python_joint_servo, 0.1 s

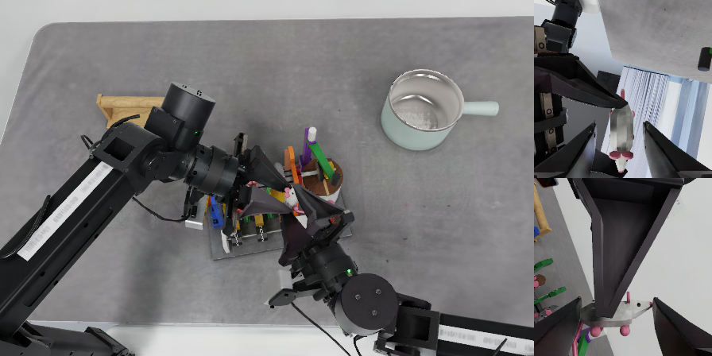R joints 74 63 36 28 44 -65, 223 -14 290, 89 46 -4, 24 -38 89, 51. L joints -31 87 83 -52 56 -145, 230 -1 289, -16 -86 -49, 96 -3 -26, 31. Camera -1 2 866, 41 4 -91, 2 -100 -3
right.servo_j([1.289, 1.103, 0.620, 0.493, 0.773, -1.137])
right.gripper.move(0.051)
left.servo_j([-0.547, 1.517, 1.453, -0.912, 0.980, -2.534])
left.gripper.move(0.031)

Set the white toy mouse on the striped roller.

right.gripper.move(0.044)
left.servo_j([-0.563, 1.517, 1.441, -0.877, 0.967, -2.557])
